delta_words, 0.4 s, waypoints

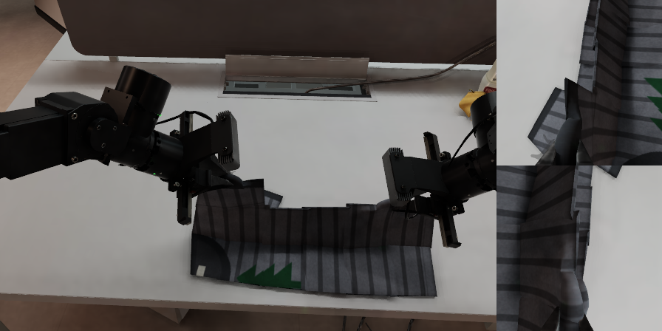R 235 500 423, -50 82 29, 4 -31 95, 11. L -34 456 434, 71 66 26, 5 32 -95, 12. Camera 608, 0 70 71, 100 0 0

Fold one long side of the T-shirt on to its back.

R down 30 away 30 tipaway 1 cw 3 tipright 1 close 11 L right 10 down 50 away 60 cw 4 close 12
